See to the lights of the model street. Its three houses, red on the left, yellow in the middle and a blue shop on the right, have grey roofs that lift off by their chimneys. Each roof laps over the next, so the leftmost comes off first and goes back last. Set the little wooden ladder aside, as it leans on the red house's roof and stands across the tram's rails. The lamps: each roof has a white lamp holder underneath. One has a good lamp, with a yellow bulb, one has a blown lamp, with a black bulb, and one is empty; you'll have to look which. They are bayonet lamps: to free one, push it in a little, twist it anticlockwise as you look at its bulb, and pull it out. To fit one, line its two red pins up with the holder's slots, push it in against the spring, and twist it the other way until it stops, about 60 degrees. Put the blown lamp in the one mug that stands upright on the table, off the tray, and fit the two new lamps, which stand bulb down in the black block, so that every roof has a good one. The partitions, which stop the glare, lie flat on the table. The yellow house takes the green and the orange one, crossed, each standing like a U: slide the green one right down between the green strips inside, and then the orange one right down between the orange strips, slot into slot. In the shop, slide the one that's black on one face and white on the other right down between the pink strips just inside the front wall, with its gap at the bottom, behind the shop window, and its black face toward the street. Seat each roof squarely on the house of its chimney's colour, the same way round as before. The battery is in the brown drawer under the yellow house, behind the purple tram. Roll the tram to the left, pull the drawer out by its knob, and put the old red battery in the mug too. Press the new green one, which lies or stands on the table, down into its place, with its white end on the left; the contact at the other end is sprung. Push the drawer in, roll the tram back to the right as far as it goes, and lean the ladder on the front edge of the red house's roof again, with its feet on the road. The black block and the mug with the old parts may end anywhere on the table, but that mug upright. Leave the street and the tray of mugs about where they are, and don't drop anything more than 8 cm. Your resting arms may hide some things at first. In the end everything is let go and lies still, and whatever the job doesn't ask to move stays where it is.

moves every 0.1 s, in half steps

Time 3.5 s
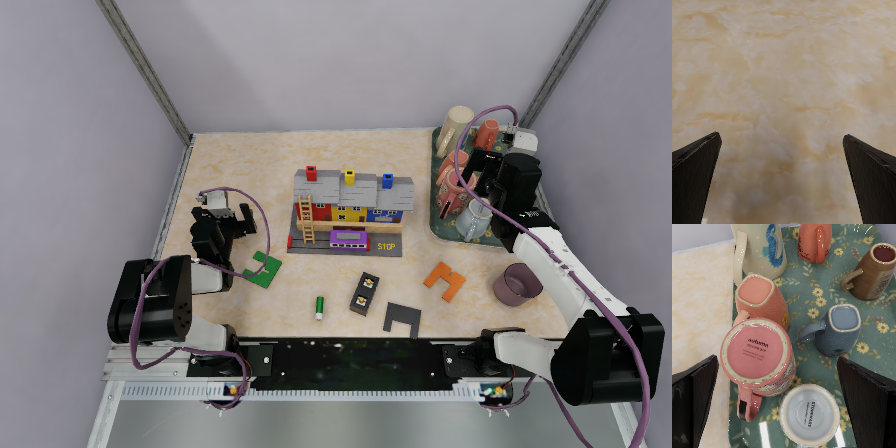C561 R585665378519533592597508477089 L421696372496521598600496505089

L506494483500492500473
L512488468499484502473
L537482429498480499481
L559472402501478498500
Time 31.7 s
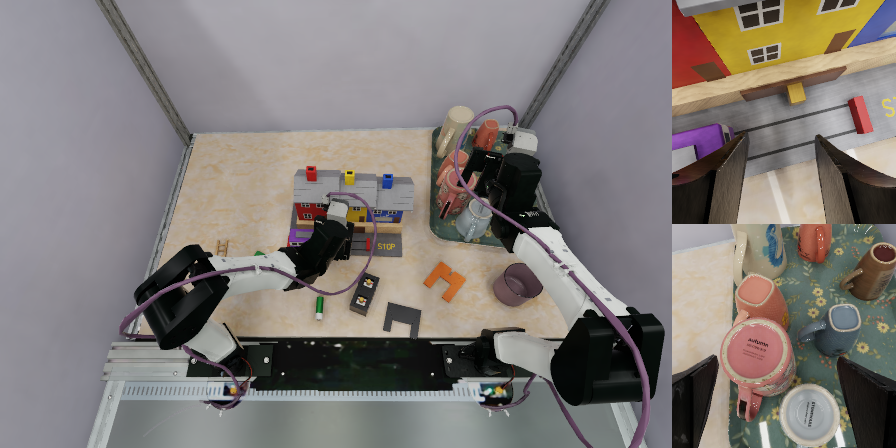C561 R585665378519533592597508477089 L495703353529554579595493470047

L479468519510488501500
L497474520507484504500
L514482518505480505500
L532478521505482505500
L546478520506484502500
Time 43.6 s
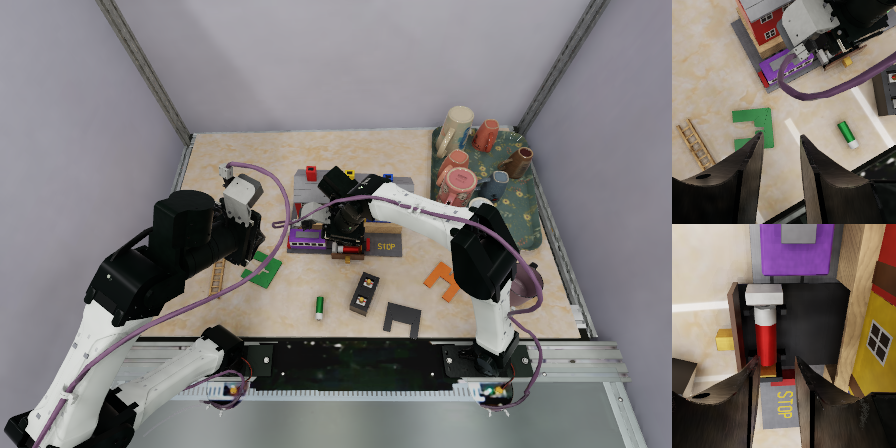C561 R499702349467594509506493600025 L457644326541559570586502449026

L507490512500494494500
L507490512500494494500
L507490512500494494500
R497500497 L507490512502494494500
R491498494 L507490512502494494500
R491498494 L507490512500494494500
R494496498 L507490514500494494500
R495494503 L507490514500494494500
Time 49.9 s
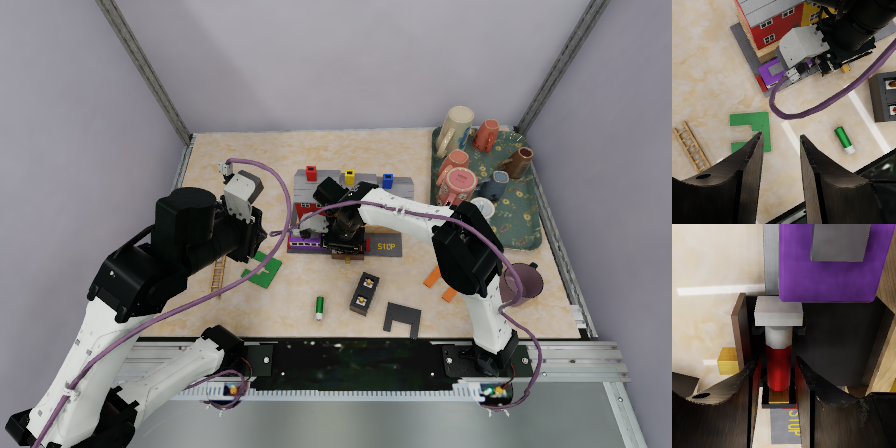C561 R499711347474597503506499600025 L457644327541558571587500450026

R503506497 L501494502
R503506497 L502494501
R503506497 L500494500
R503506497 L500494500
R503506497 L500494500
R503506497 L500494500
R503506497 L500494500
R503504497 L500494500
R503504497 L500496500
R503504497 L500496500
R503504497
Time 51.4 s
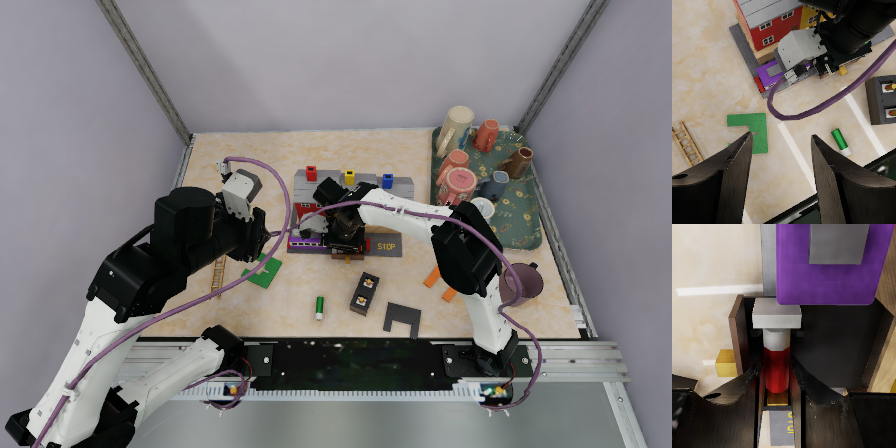C561 R499712347474597503506498600017 L458643327541557571588497452042

R506504491497498497483 L490524435482498489500
R501470496498498501483 L481544414473498491500
R496436501501498504490 L476562403467498493500
R501406498 L475586398456494495500
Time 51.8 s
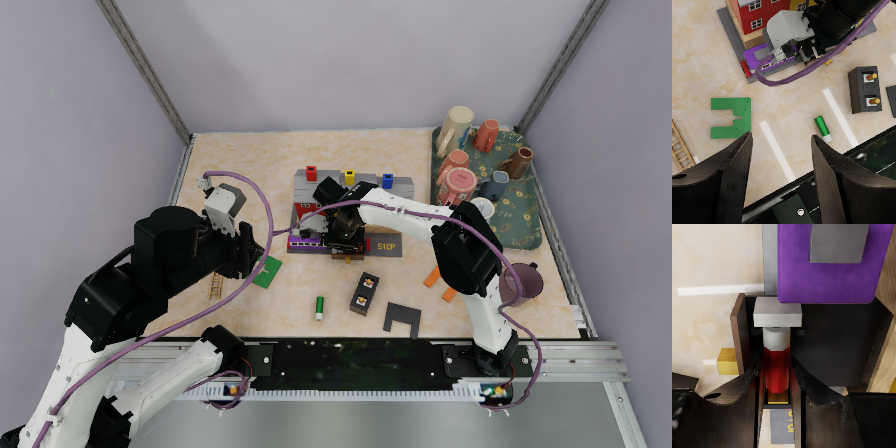C561 R499711347474597502506499600017 L455644317544557570588488455042

R503380495 L476600395450494495500
R505366495503502505490 L488608404444490494500
R510358492503506505490 L496612412442488493500
R537364468502526501490 L531610446440486491500
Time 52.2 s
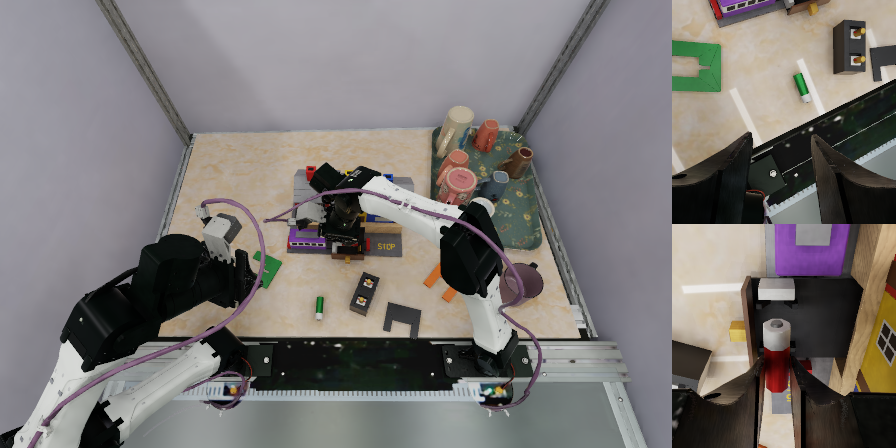C561 R498699348474597502507500600017 L454655305546567558588473461042

R562372444499544498490 L557608478442482493500
R596378409497568495490 L580600504447482497500
R616386385498584493490 L598590519453484498500
R636406374498598493490 L601582526461486498500
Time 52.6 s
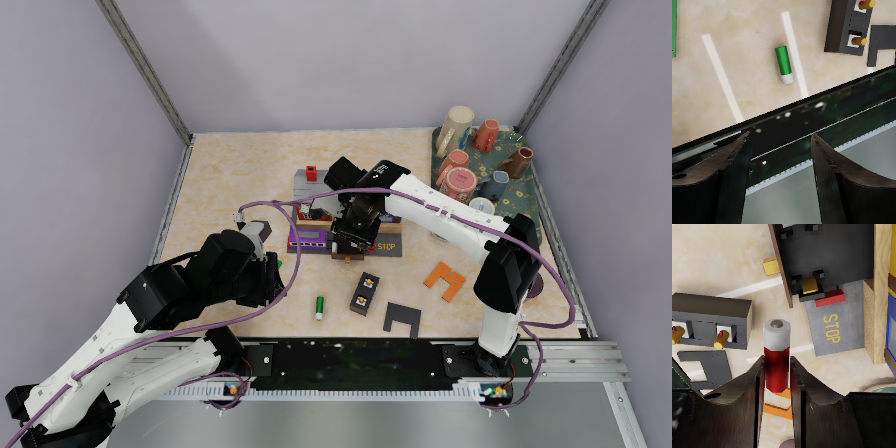C561 R508685338477597506531501595017 L463668304542580543590466475042

R643422378500606494490 L598578527468486498500
R651444403502616494490 L593578524473488499500
R656460425503624495490 L592578522477490500500
R650476446505624497490 L588576519479492501500
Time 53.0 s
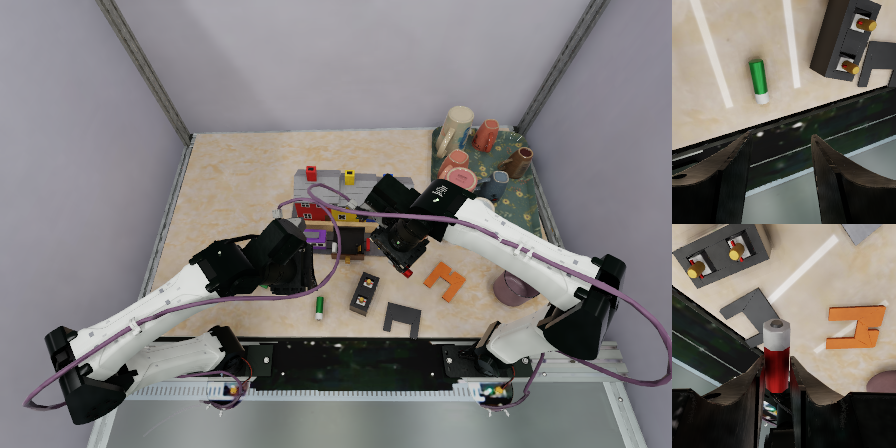C561 R531675319485598516577502564017 L479681311537587532593465488042

R645486459507622498490 L584570518481492501500
R638492478509618498490 L567568511480494507500
R633496489509614498490 L552566505481498511500
R633500505511610497490 L530554497484500514500
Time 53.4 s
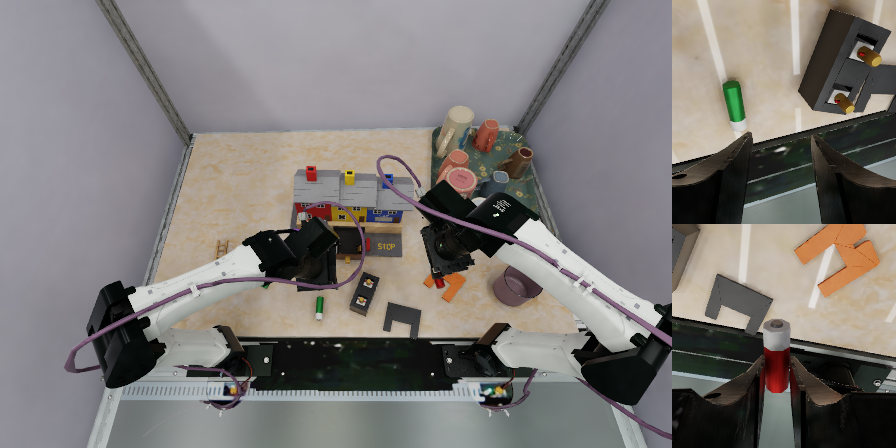C561 R550675315495597524599502511017 L489693314531592524595470495042

R635502514511608497490 L515544491486502515500
R639498528516604496490 L504534485489504512500
R645496538519600497490 L496530483491504512500
R667494535521590491490 L494522482491504510500
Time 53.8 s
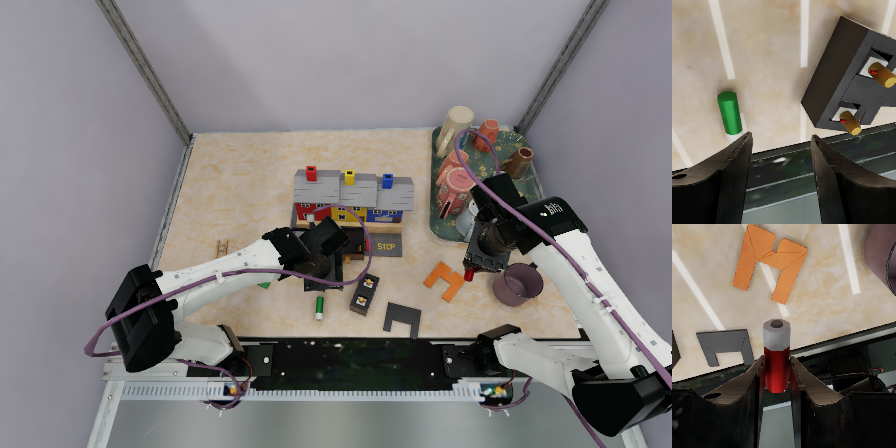C561 R571675320509596527590504456017 L491698315526594520596474497042

R682494531520582485490 L492518482491504510500
R691498514513574481490 L470528474489506518500
R692504500507568479490 L444536467486508523500
R649516491503548482490 L446532468486508521500
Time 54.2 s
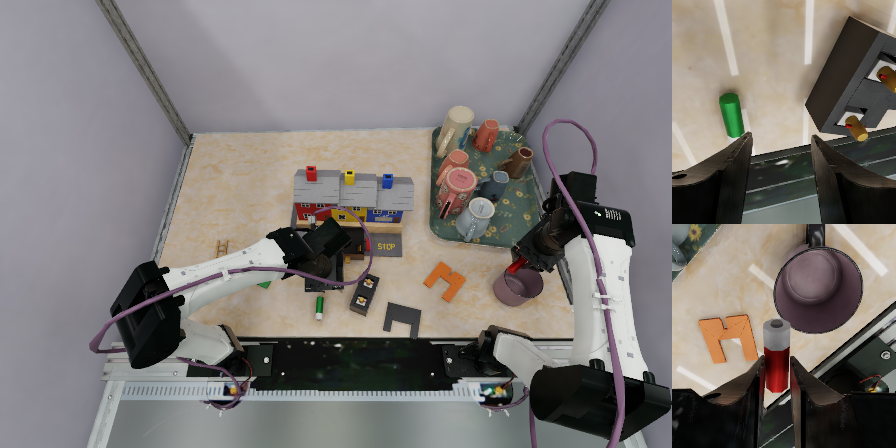C561 R600676321526594524559504419017 L490700315524595518597476497042

R606528490502532486490 L449530466486508521500
R552530491499512489490 L455526468487508519500
R524524494498502491490 L460524469489508518500
R504514491497500495490 L460522469490506516500
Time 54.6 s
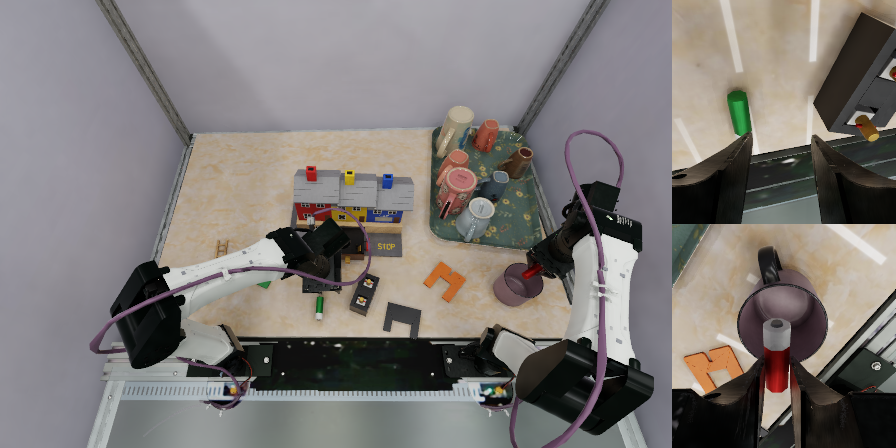C561 R607682319529594519551502414017 L489701314523596517597478497042

R493506486494502498490 L462522472490506516500
R495500488 L462522470490506516500
R499498489 L462522472490506516500
R501496490 L462522472490506516500
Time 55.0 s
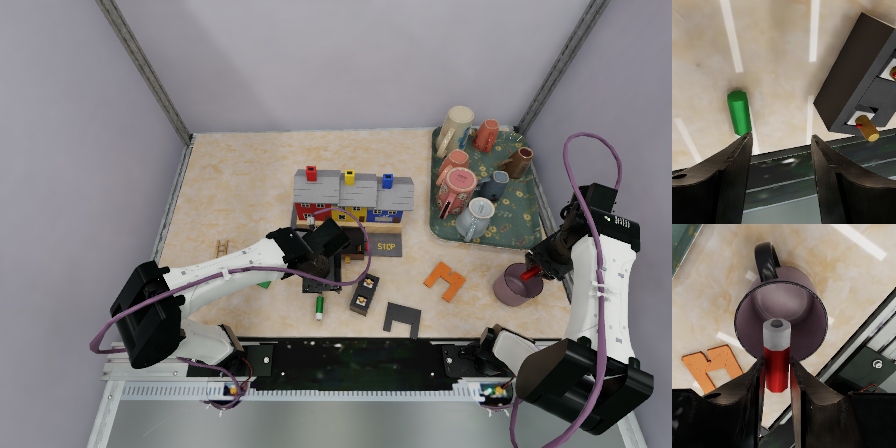C561 R606682319528594518550502413017 L489701314523596517597478497042

R501496490 L462522470490506516500
R501496490 L462522470490506516500
R500496492 L462522470490506516500
R502496492 L462522472490506516500
R502496492 L462522472490506516500
R503496490 L466520473490506514500
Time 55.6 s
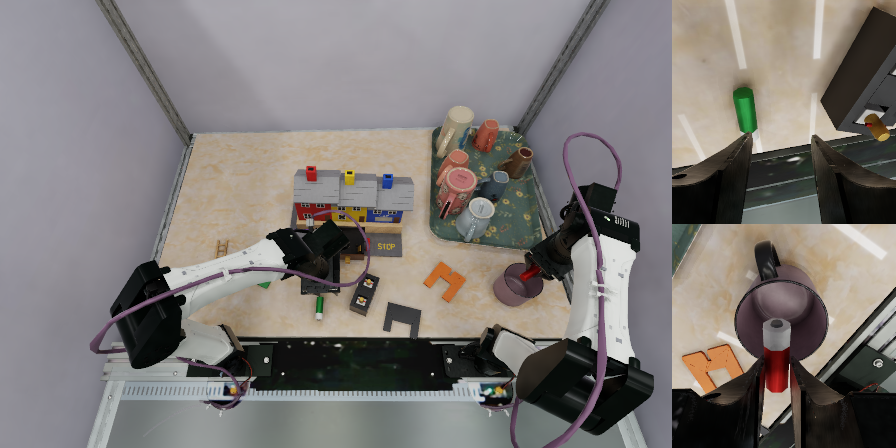C561 R606682319528594518549502413017 L488702313521597516598480497042

R503496490 L473516478493506513500
R503496490 L474514479493506511500
R503496490 L474514481493506511500
R503496490 L474514481493506511500
R502496492 L474514479493504511500
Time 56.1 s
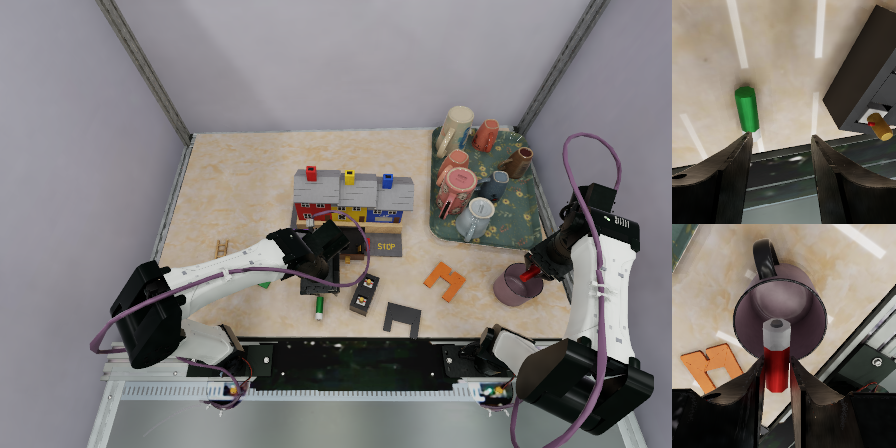C561 R606683318528594517549501413017 L487702313520597516598480496042

R503496495 L474514479493504511500
R503496497 L474514479493504511500
R503496497 L474514481493504511500
R503496497 L476514481493504511500
R502496499 L476514481493504511500
R502496499 L476514479493504511500
R502496499 L476514481493504511500
R502496499 L476514481493504511500
R502496499 L476514481493504511500
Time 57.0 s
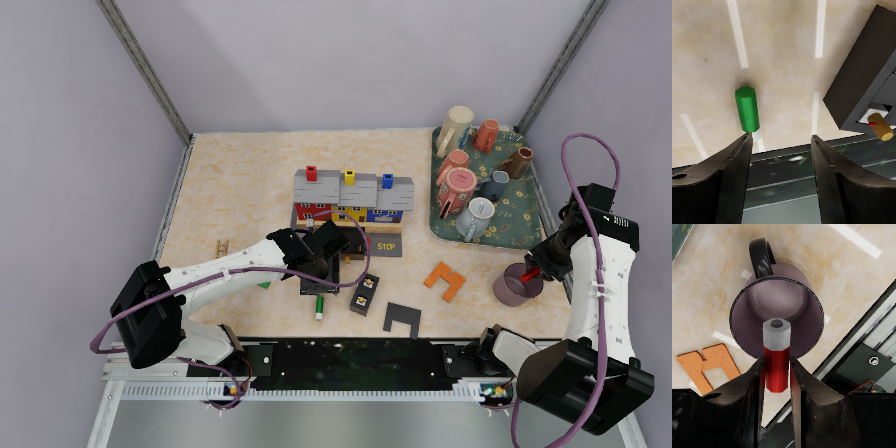C561 R606683318529594516550500413017 L487702313520597516598480496042

R502496499 L476514481493504511500
R502496499 L476514481493504511500
L478512482494504509500
L483508487494502507500
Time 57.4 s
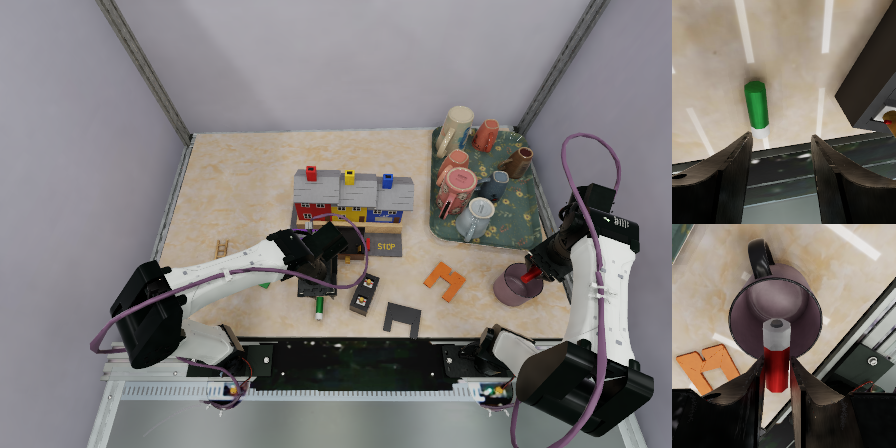C561 R606682318530594516549499413017 L485703311517598513598483496042

L492504492
L497500497
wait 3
R510508519509500496490
R519518538516500494490
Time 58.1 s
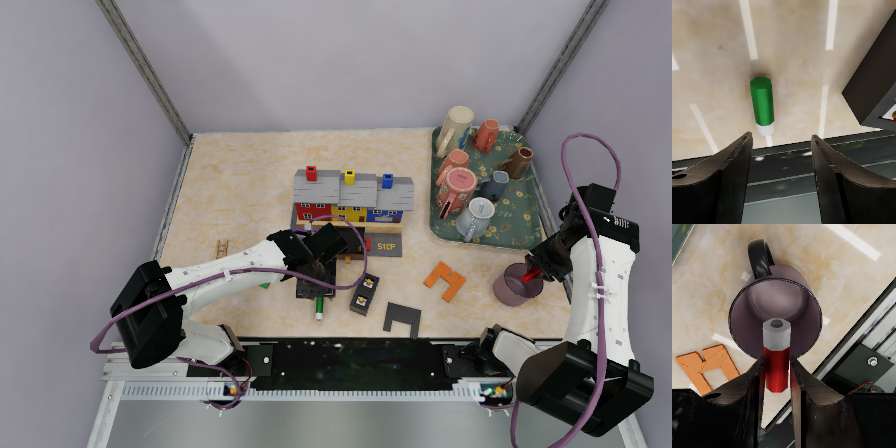C561 R606682318530594517549500413017 L484704311516598512599484495042

R519534538514500493490
R518546534512500495490
R512548526509500496490
R511548521507500498490
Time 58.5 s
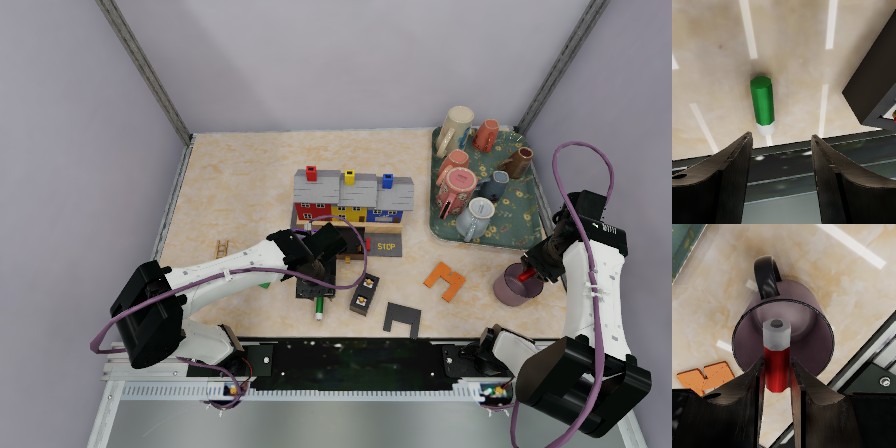C561 R608689320531593519549502413017 L484704311516598512599484495042

R510544519507500498490
R510544519507500498490
R508546517507500498490
R507546514
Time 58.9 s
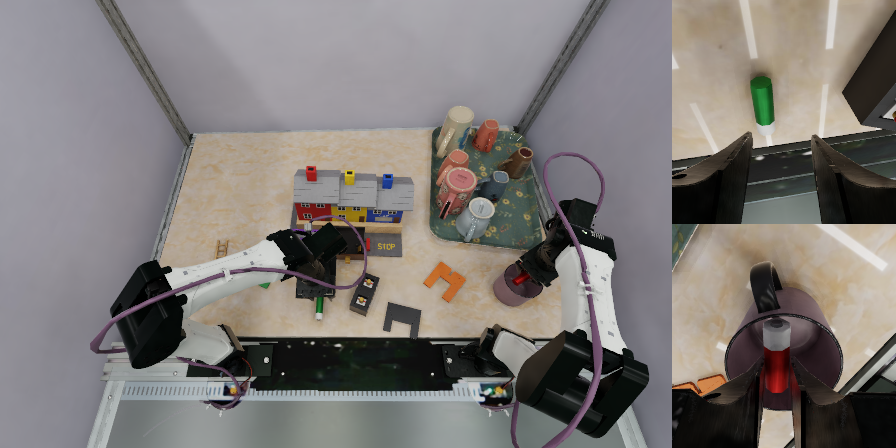C561 R608696320531593520549502413017 L484704311516598512599484495042

R504540509502500499490
R502532507500500500490
R499522498498500501490
R495520488493500504490
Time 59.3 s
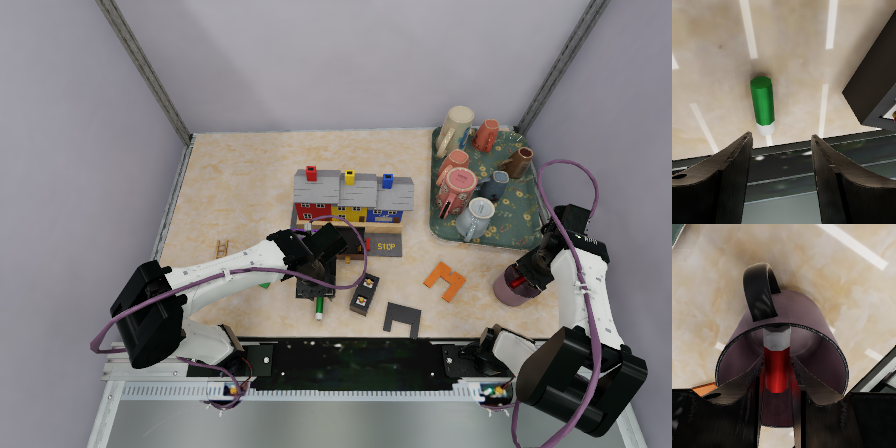C561 R607700320531593519549501413017 L484704311516598512599484495042

R495516488493500504490
R496514491493500502490
R496512491495500503490
R498512493
R498512493
R498512493
R498512493
R496512493
R496512493
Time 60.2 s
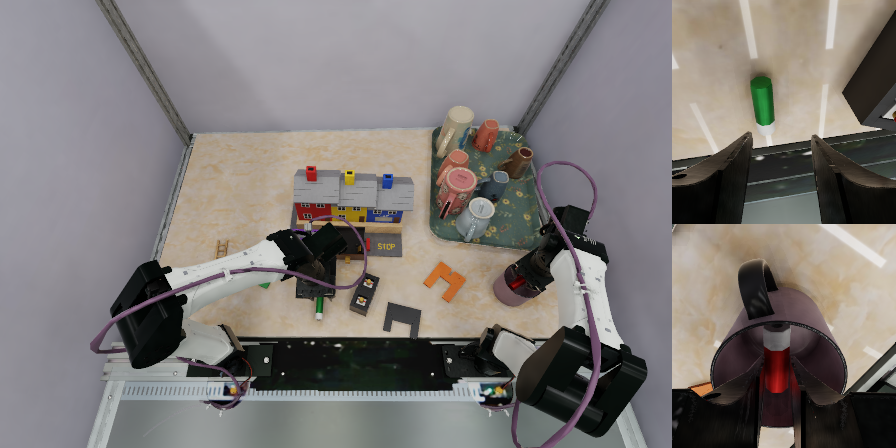C561 R607700319531593518549501413017 L484704311516598512599484495042

R497510495
R499508498
R499508498
R499508498
R499508498
R499508498
R497508497
R499508498
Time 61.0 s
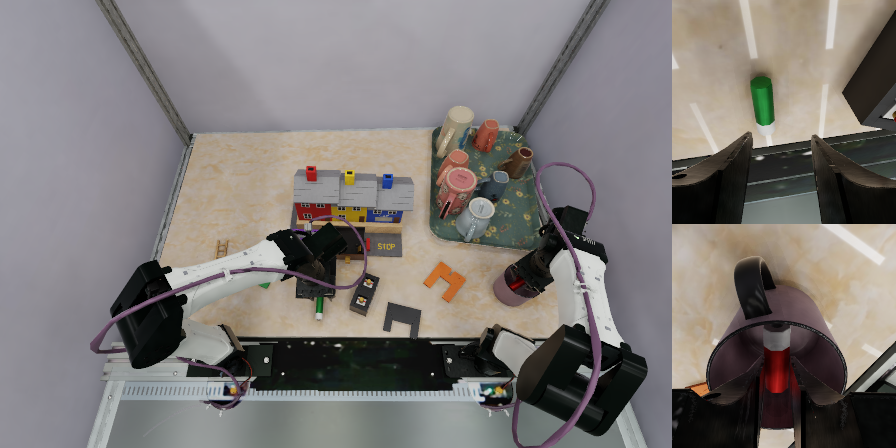C561 R607701319530594517549500413018 L484704311516598512599484495042

R498504499
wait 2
L499508498497500503500
L495518497496500507500
L491536494490500514500
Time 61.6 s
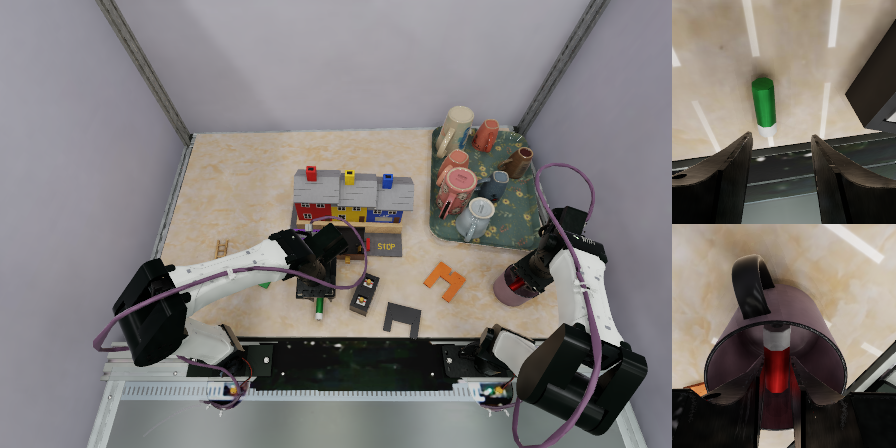C561 R607701318530594517549500413018 L484705310514598510599486496042

L488548491487500519500
L486548490487500519500
L488540491488500515500
L489528493491500512500
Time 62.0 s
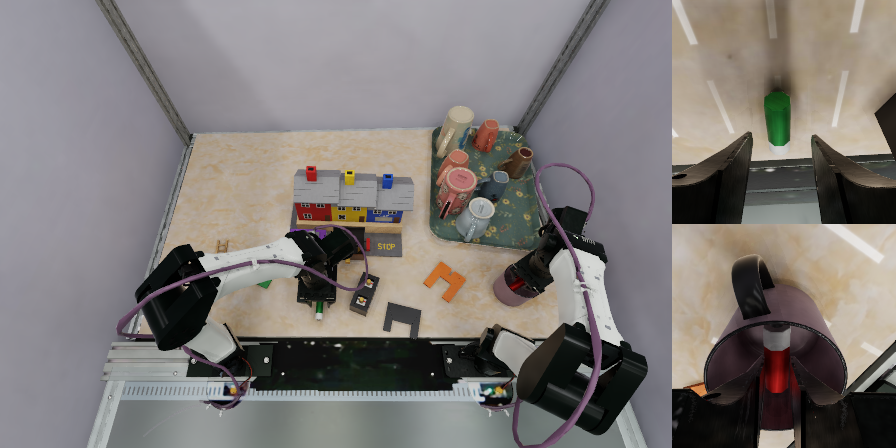C561 R607701318530594517549500413018 L482712309505600503600495496042

L489524493493500511500
L491522494494500509500
L491518494494500509500
L495512495497500505500
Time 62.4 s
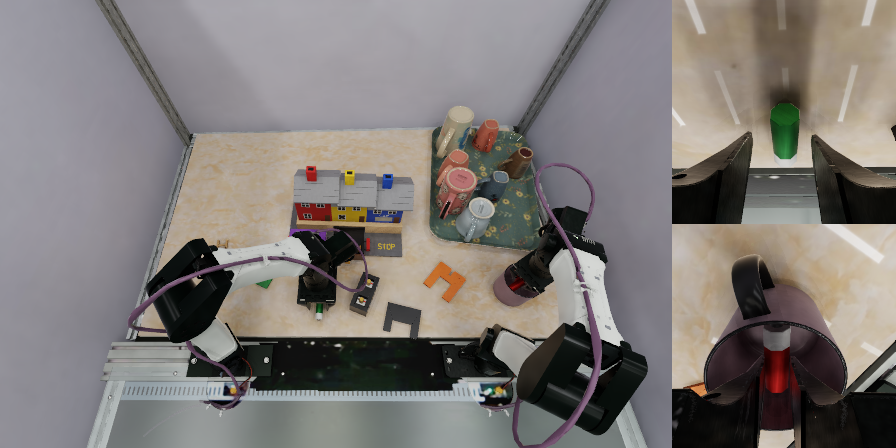C561 R607701318530594517549500413018 L480716308499600499600501496042

L497506497
hold
hold
hold
R499500502500500500514 L499500498500500500460
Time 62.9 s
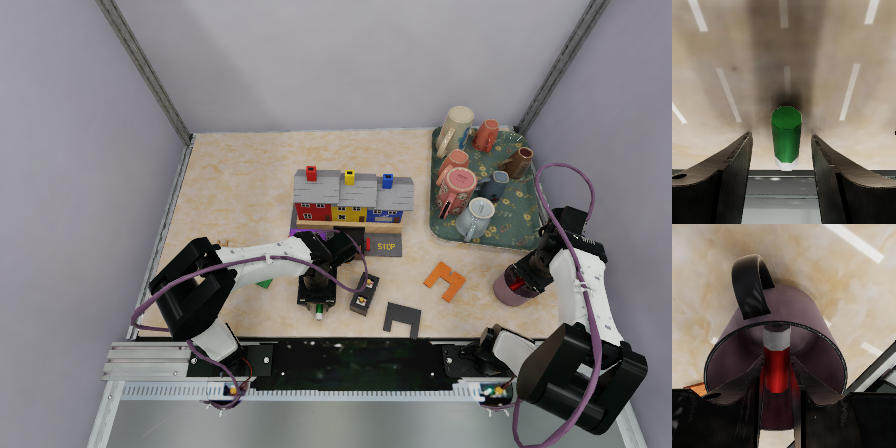C561 R607701318530594516549500413018 L480717308499600498600501496035

R499500502500500500511 L499500498500500500460
R499500502500500500510 L499500498500500500472
L498500499500500500483
L498500499500500500483
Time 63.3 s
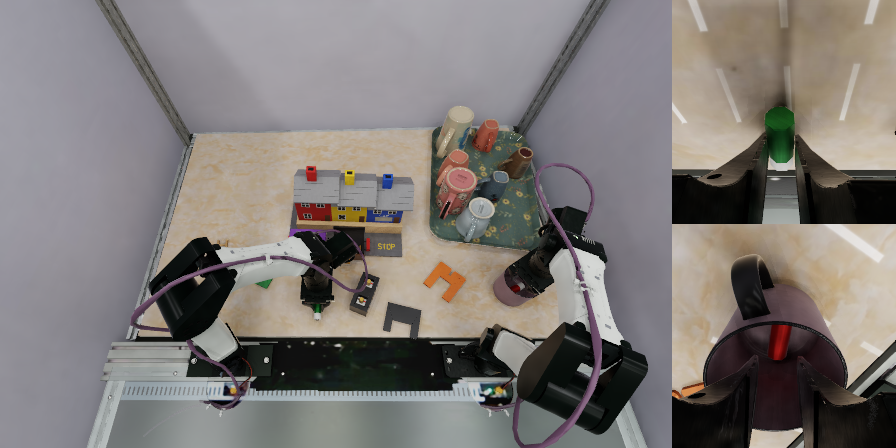C561 R607702318530594516549499413028 L480717308499600498600501496018

L498500499500500500483
R501500498 L497500497
R499500498 L495500497499500502490
R501478502502500499500 L507468506506502493490
R504458507507500498500 L517436515512502485490
R501434502507500498500 L512406516515514481490
R500412500507500496500 L505386514518526480490
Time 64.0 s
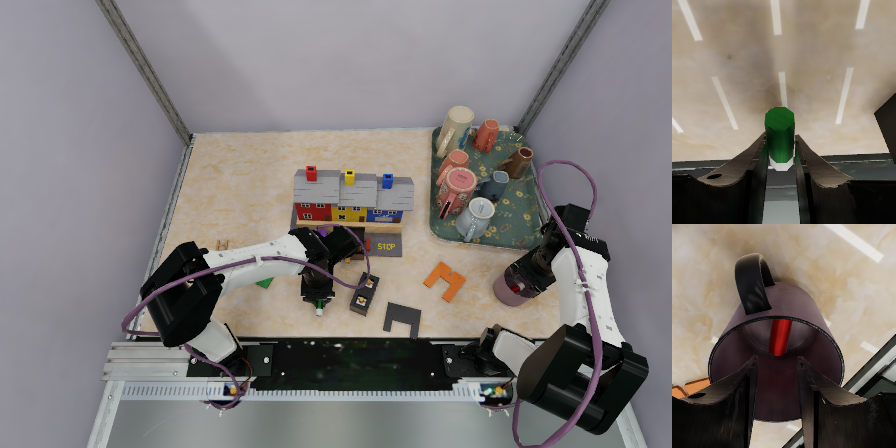C561 R607698319530594517549500413028 L483709310505600503600495494018

R497398497507500498500 L482384512518562488490
R494396490 L463394509516592500490
R495416488 L463422522514610510490
R496434491493500504500 L472448536513618514490
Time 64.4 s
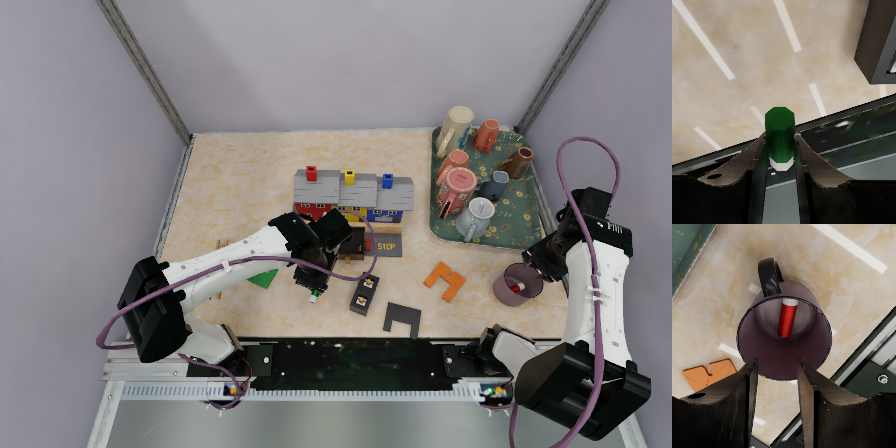C561 R608685320532592521549503413028 L482695312511599508593492463018

R496454493493500504500 L493466558515620514490
R497462495495500503500 L512480573516622517490
R497466497 L538490594517622515490
R498468499 L556492610519620513490
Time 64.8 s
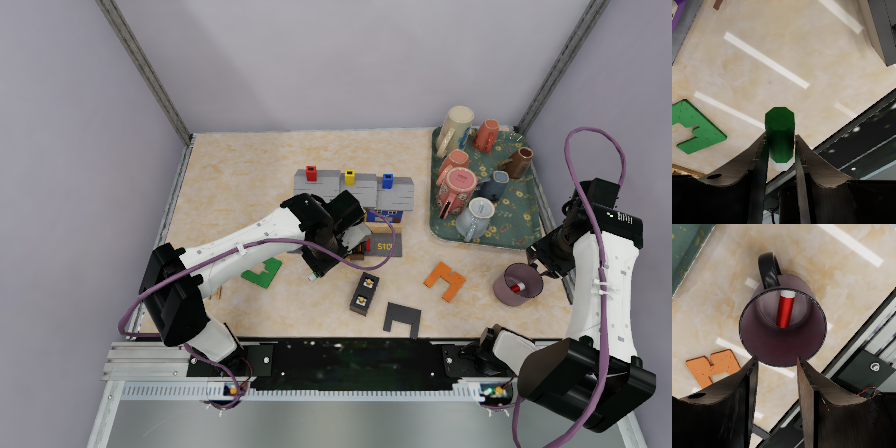C561 R608680320531593519549501413028 L485690324511599509554502416018

R497484495499500502500 L575498625519612513490
R493502486495500503500 L586504630517606513490
R493506486495500503500 L582520616513588514490
R493506488495498503500 L569532600509570513490
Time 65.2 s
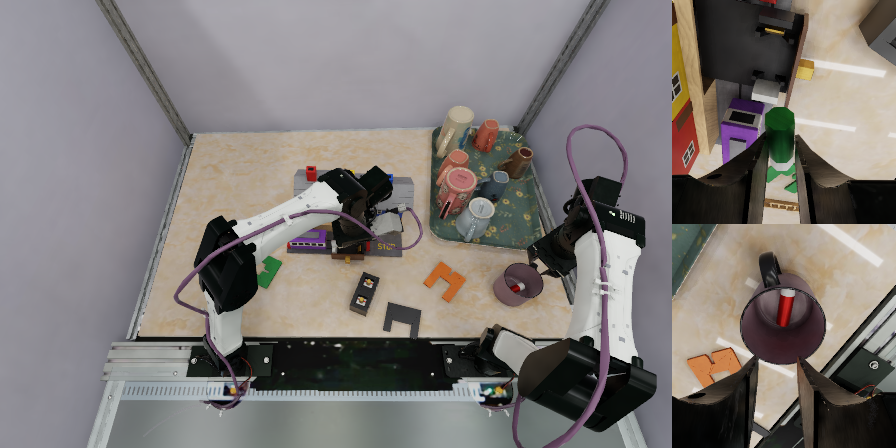C561 R608679320531593519549501413028 L500692344512599511510510401018

R493504488 L536544559500542515490
R493504488 L515548529496522514490
R493504488 L498538508495510513490
R493504488 L494526500496504509490
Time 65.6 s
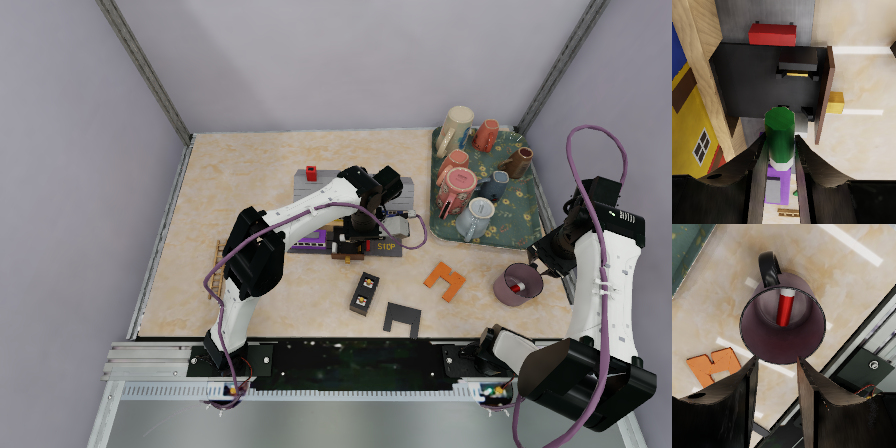C561 R608679320531593518549501413028 L503700349507599507496507400018

R493504488 L489522495496502509490
R493504488 L482522489494500509490
R493504488 L484518490496500509490
R493504488 L484518490496500509490
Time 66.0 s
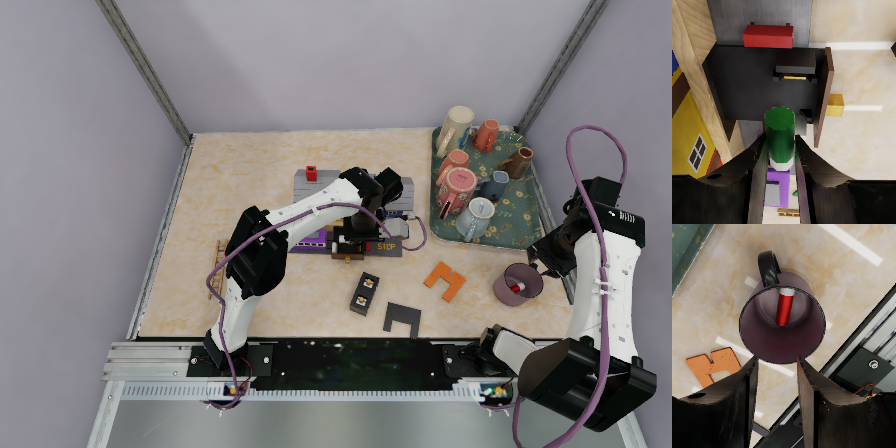C561 R607679320531593518549501413028 L503701349506600506496506400018

R494502490 L484518492496500507490
R496500493 L486516492496500507490
R496500493 L486516492496500507490
R496500493 L487514493496500507490
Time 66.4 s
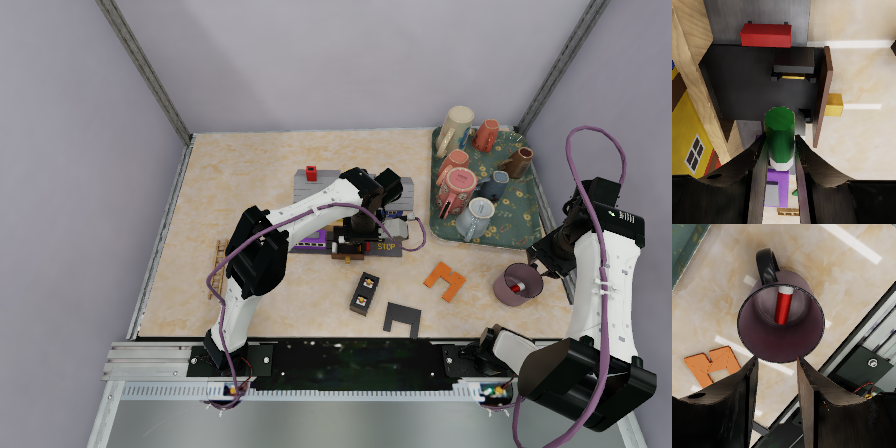C561 R607679320530594518549500413028 L503702348505600506496506400018

R496500493 L487514493496500507490
R495500495 L487514493497500505490
R495500495 L487512493497500505490
R495500495 L487512493497500505490
R495500495 L487512493497500505490
R496500493 L487512493497500505490
R495500495 L487512493497500505490
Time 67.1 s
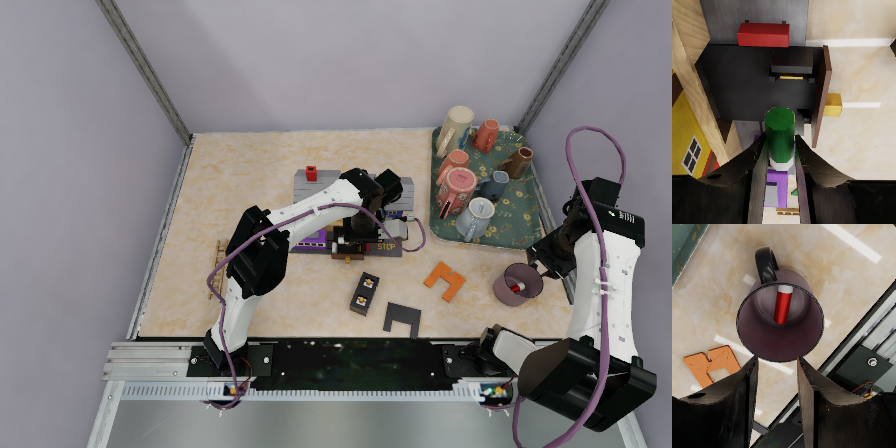C561 R607680319530594517549500413028 L502702348505600505496505400018

R497500495 L489510495
R497500495 L493506496
R497500495 L496502499
R497500495
R497500497 L496502499
R497500495
R497500495
R497500495
R497500497
R497500497
R497500495
R497500495
R497500495
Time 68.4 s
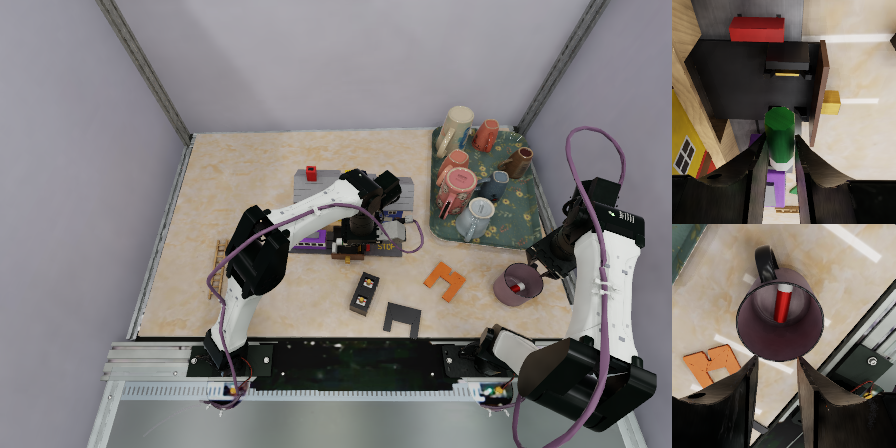C561 R607680319530594517549500413028 L501703348503600504496504400018

R497500497
L505502503
L509502504
L509500506
R499500496 L511494507
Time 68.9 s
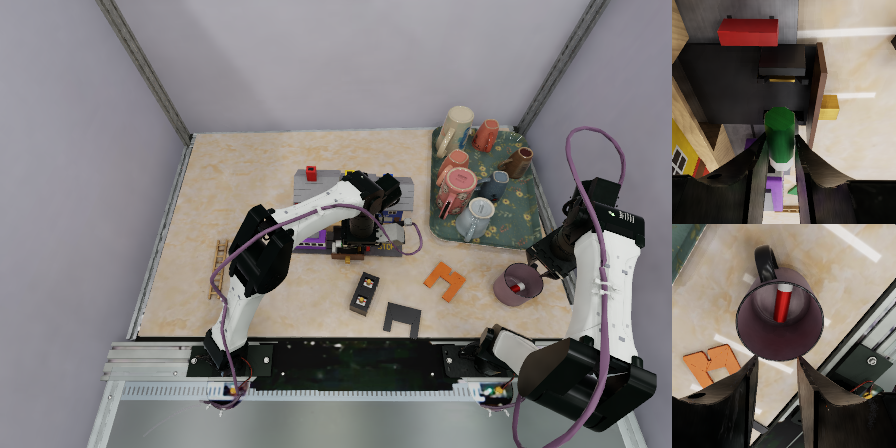C561 R607680319530594517549500413028 L500706347500600502496502400018

L514484510505500495490
L514480510506500493490
L514480510506500493490
L516480510506500493490
L516480510506500493490
L516480510506500493490
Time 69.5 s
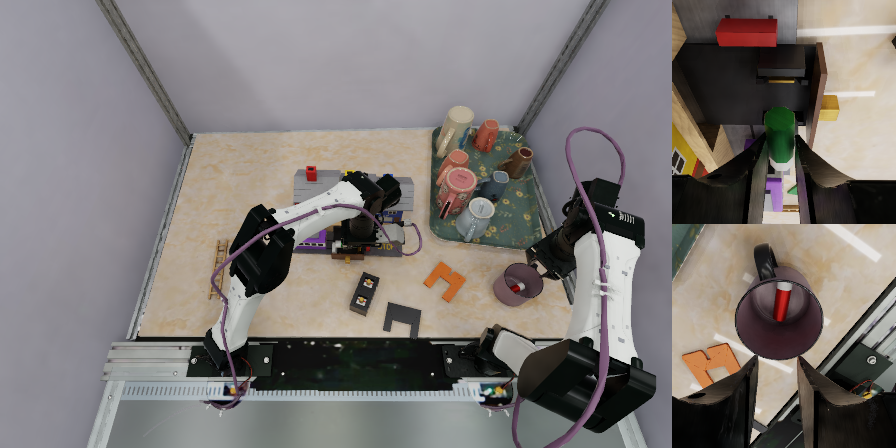C561 R607680319530594517550500413028 L500706347500600502496502400018

L516480510506500493490
L516480510506500493490
L514482508505500495490
L509488504
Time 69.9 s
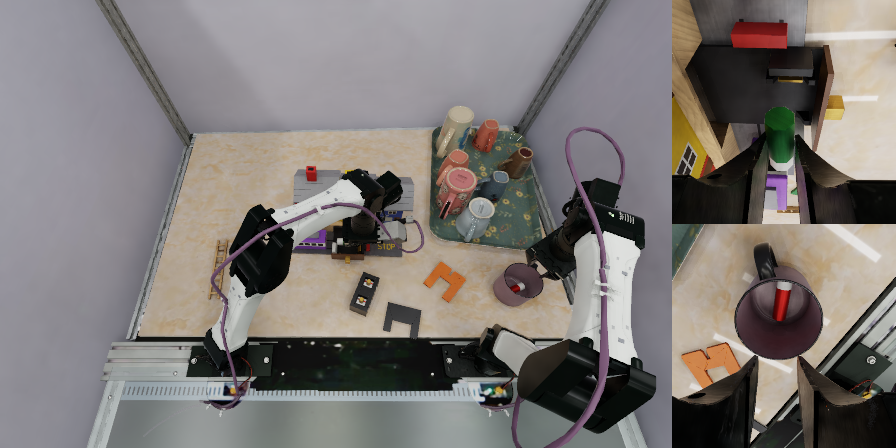C561 R607680319530594517550500413028 L502704348502600504496504400018

L504494501
L503496497
L503496497
L503498497
L503498497
L503498497
L503498497
L503498497
L503498497
L502498499
hold
L498504499498500499490
L498512499498500501490
L497524497495500505490
L496538493492502508490
L494548492491500510490
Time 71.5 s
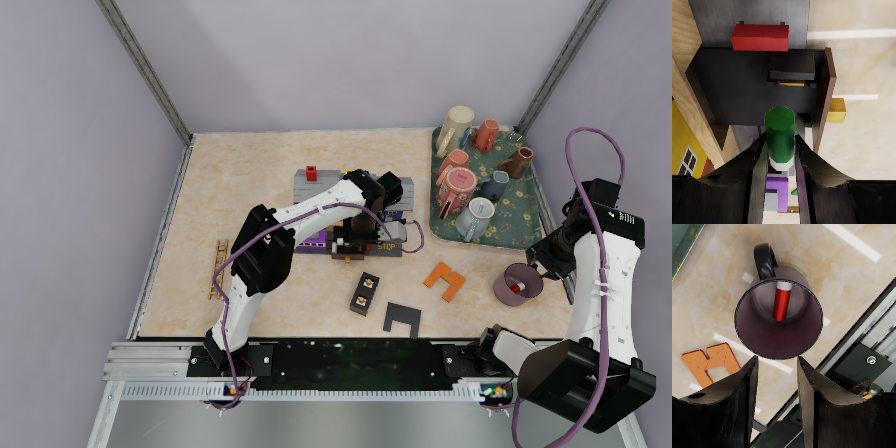C561 R607680319530594517550500413028 L501706348500600503496503400018

L494550492491500510490
L494542492491500510490
L496536493492500508490
L494536492492500508490
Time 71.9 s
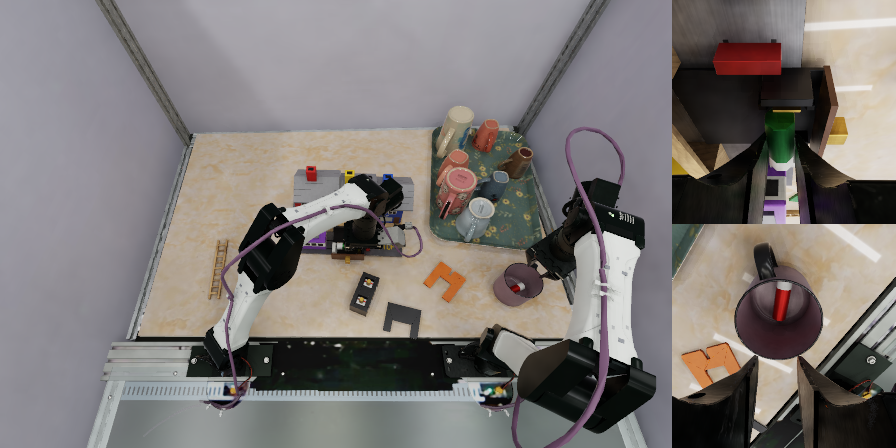C561 R607680319530594517550500413028 L501711348497600499496499400018

L492536492492500508490
L490536489492500508490
L488542489491500510490
L490542489491500510490
L488540489491500510490
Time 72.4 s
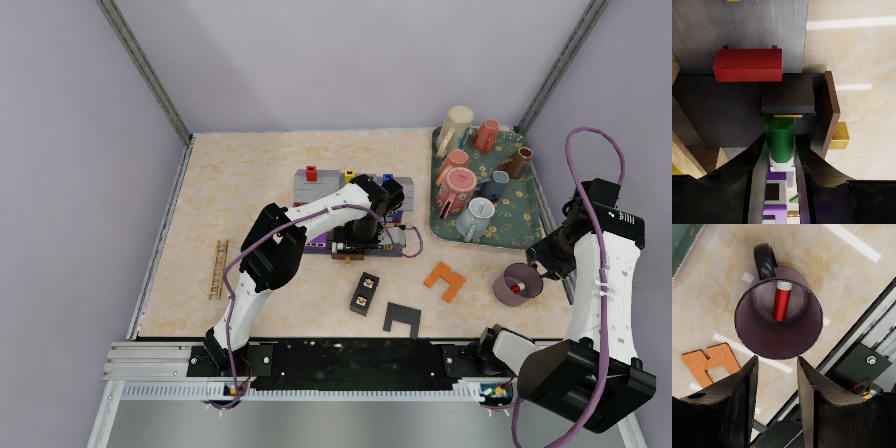C561 R607680319530594517550500413028 L501712348496600499495499400018

L488538489491500510490
L487534488492500508490
L487534488492500508490
L487534488492500508490
L487534488492500508490
L487532488492500508490
L487534488492500508490
L487532488492500508490
L487532488494500509490
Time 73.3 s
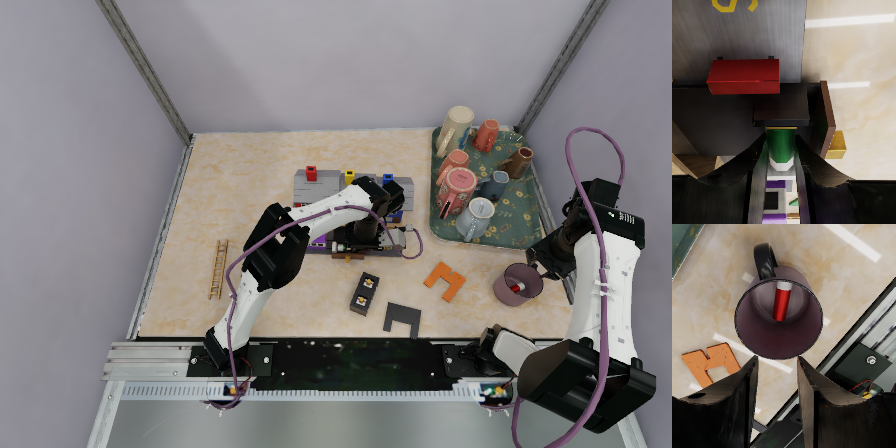C561 R607680319530594517550500413028 L501714347495600498495497400018

L488524491494500507490
L488520491496500507490
L488520491496500507490
L488520491496500507490
L487520493496500507490
L488520491496500507490
L488520491494500507490
L488520491494500507490
L488520491494500507490
L487520493496500507490
L487520493496500507490
L487520493496500507514
L488520491496500507508
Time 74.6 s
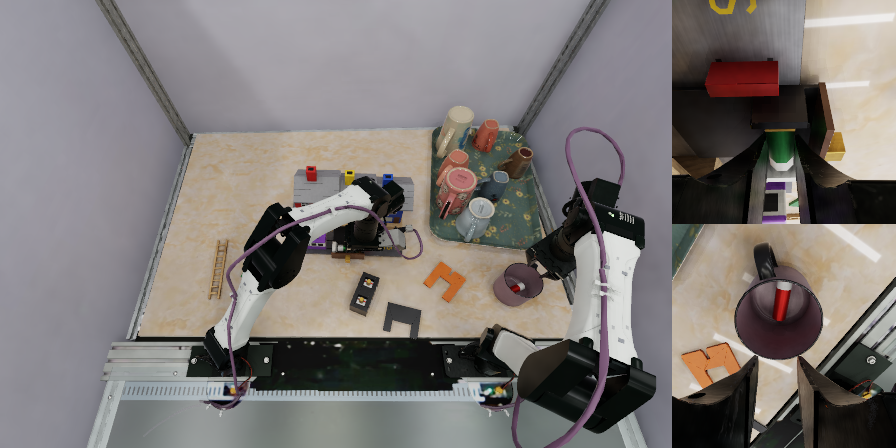C561 R607680319530594517550500413028 L501714347495600498495497400022

L488520491494500507507
L500500500500500500500
hold
hold
hold
hold
L500500500
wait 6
L508460508506500493500
L515420514512500487500
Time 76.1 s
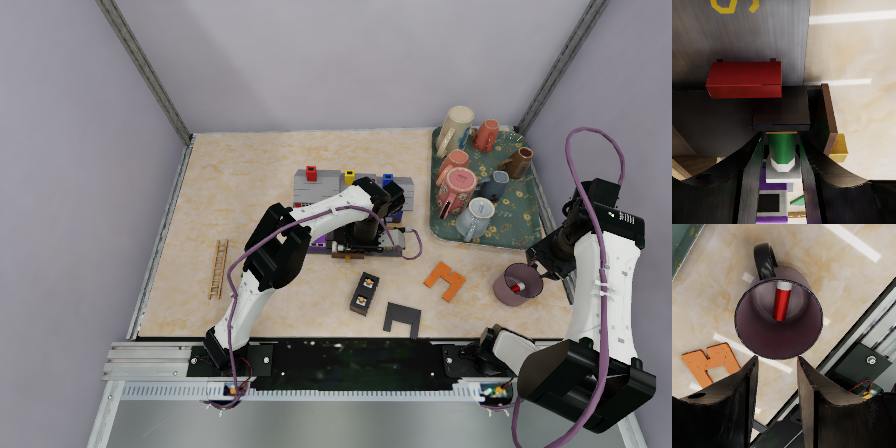C561 R607680319530594517550500413028 L501714348494600498495498400025

L518384519519496482500
L521352524525492475500
L535342525548470467500
L549336527569450458500
